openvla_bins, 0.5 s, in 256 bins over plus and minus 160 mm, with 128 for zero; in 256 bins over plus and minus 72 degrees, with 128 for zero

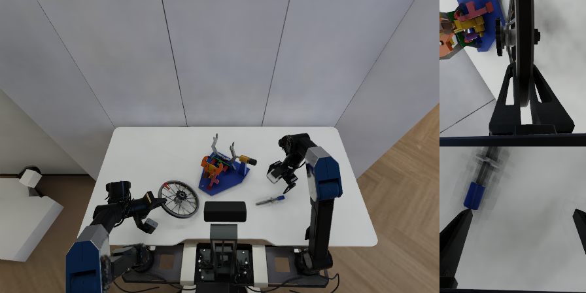R 243 156 973, -28 70 66, -59 -66 46, 96. L -220 214 884, 67 0 74, -53 70 48, 12. Camera 951, -1 -57 -82

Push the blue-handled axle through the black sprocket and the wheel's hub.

141 144 118 121 129 152 255 128 128 128 128 128 128 0
